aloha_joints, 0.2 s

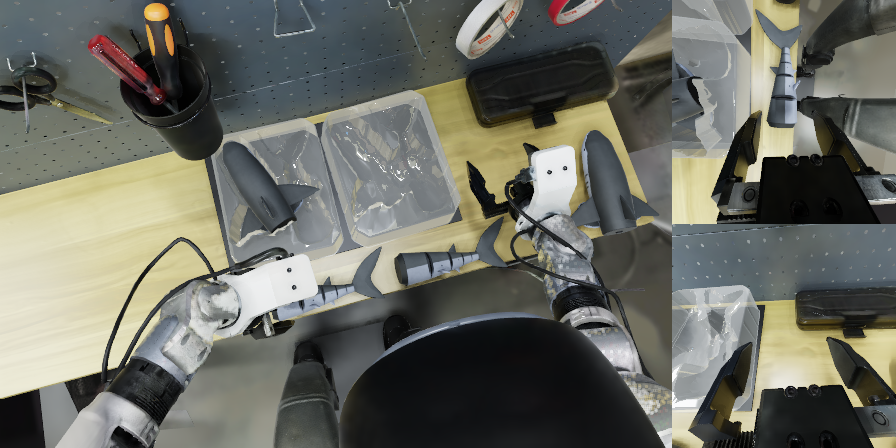R joints -29 -18 -13 61 10 -23 23, 321 -238 74, 91 8 -42, 7 -100 -4, 83. L joints -37 51 -52 4 -6 18 -44, 201 100 82, 1 -45 -89, -100 -4 1, 56. Camera 126 47 839, 21 -5 -98, -24 -97 0
[-0.639, 0.887, -0.916, 0.076, -0.113, 0.315, -0.761, 0.67, -0.503, -0.313, -0.233, 1.070, 0.176, -0.405, 0.402, 1.00]

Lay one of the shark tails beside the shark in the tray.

[-0.655, 0.894, -0.919, 0.095, -0.100, 0.291, -0.776, 0.68, -0.503, -0.313, -0.233, 1.070, 0.176, -0.405, 0.402, 1.00]
